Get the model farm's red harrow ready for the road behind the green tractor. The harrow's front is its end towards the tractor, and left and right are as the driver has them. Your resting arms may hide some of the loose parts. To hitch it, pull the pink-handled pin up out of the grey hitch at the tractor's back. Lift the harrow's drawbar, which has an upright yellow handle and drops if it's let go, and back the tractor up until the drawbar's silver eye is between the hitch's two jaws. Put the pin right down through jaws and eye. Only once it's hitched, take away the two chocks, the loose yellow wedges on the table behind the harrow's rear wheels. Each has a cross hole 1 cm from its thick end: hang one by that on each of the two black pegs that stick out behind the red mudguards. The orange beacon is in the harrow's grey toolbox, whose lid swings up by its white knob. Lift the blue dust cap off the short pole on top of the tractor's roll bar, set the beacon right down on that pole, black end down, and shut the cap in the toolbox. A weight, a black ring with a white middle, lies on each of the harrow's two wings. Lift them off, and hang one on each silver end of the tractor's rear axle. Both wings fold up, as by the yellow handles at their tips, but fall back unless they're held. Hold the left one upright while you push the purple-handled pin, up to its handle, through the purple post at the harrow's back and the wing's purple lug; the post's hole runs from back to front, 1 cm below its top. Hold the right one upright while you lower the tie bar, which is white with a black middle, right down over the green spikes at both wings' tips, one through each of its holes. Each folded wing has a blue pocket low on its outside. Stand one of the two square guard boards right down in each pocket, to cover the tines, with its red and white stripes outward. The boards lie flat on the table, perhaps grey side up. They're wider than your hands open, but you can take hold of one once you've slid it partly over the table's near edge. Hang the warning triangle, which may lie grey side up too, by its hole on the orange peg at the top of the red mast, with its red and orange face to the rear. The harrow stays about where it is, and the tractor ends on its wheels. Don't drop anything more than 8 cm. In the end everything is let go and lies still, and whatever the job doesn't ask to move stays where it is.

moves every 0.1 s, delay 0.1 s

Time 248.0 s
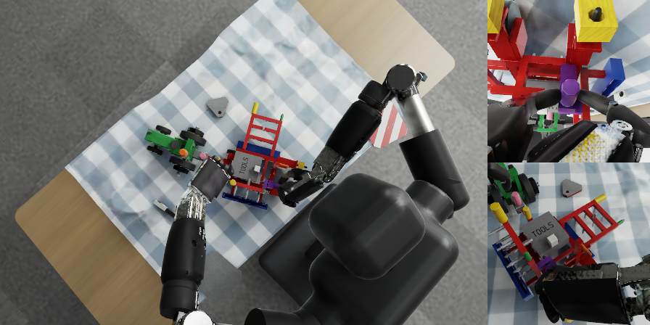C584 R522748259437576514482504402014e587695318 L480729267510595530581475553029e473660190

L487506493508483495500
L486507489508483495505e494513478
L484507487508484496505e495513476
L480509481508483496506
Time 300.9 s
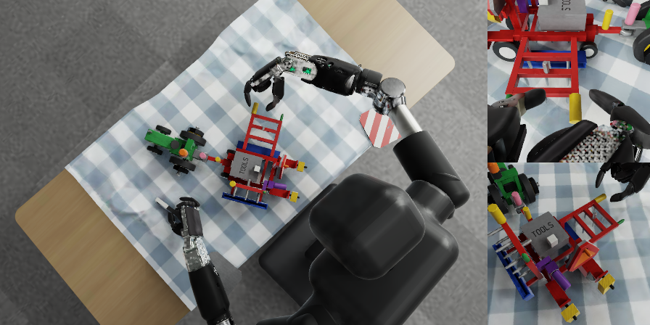C584 R508752319478556420403500526045e589715315 L446770244441571539556500583047e491733157

L505501506
L503501503
L502501501
hold
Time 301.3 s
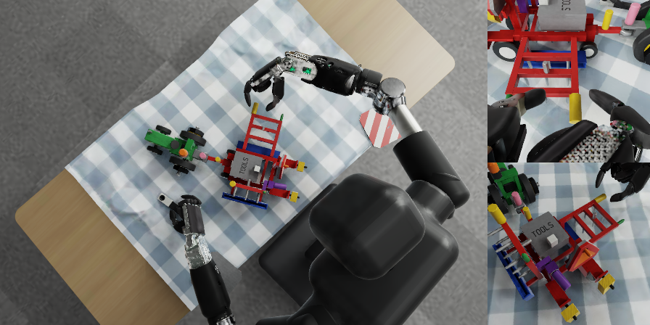C584 R508752319478556420403500526045e589716315 L447770245441571540556500583047e491733158

hold
R499505501501500500484 L500501499
R498510503501500499484 L499501498500501500500
R497512502500500499494 L498501496500502500500
R498510502 L497501495
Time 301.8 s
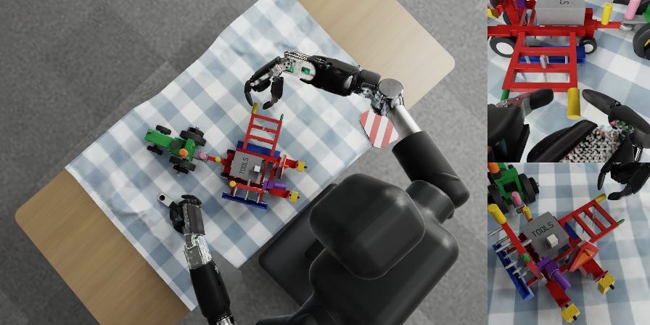C584 R507754320478556420403500526029e587716314 L447770245442571541557500582047e491733157

R498509502 L497501495499501500500
R498508501e493496499 L498501496
R499507499e495495500 L498502496
R500507499 L498502496500501500500
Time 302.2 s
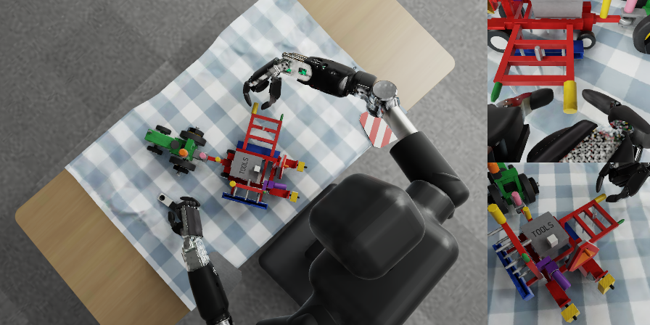C584 R507758320478556420403500526029e585717313 L446770244442571541558500581047e490732157

R500507498 L498502496500502500500
R499507498 L497501495
R500507498 L498501496
R500506498 L498501496500501500500
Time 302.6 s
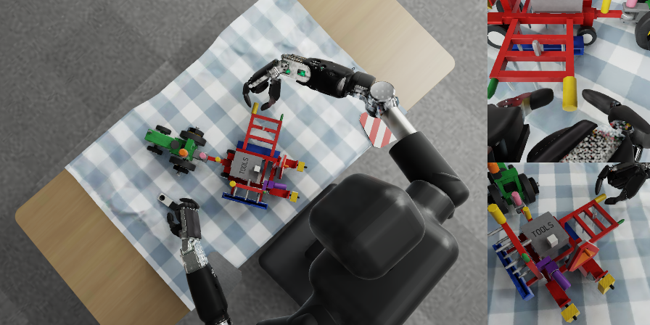C584 R506760320478556420403500526029e584717313 L446770243443571542560500580047e490732156

R500506498 L498501497
R500504498 L498501497
R500503499e498495501 L499503498500500499494
R500502499e498494502 L500504498500500499494
